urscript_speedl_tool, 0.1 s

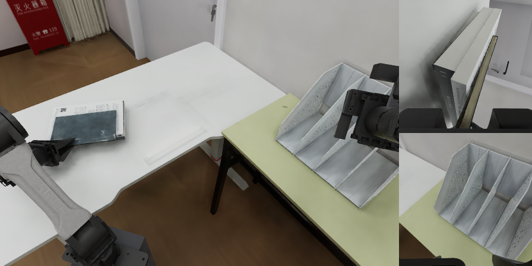R 362 431 377, 22 63 75, 96 1 -28, 74. L -408 667 539, 29 31 90, -10 -93 35, 14. Camera 716, 2 75 66, 100 -2 0

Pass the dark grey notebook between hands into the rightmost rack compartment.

speedl(in_tool([0.000, 0.000, 0.000, 0.00, 0.00, 0.00]), a=5) # right
rq_move(0) # right
speedl(in_tool([0.000, 0.000, 0.000, 0.02, -0.04, -0.02]), a=5) # left
rq_move(255) # left
